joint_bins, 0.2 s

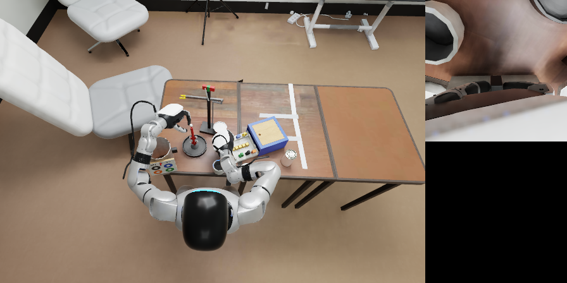R joints -50 -37 103 -21 -62 70 44, 357 -73 48, 15 -22 -96, 92 40 5, 16, tips -19 121 167, -20 147 171, -20 111 95, -39 113 88, -57 125 83. L joints -30 47 -16 4 16 8 -49, 396 111 174, -10 -50 -86, 95 -29 7, 24, tips 5 117 169, 5 153 172, 13 112 98, 34 115 95, 53 125 92. Camera -173 -20 1067, 49 1 -87, 4 -100 0

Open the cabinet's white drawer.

131 132 126 130 118 128 138 3 128 128 128 128 128 128 128 128 128 128 128 128 128 128 128 128 128 128 128 128 128 128 73 128 128 128 128 128 128 128 128 128 128 128 128 128 128 128
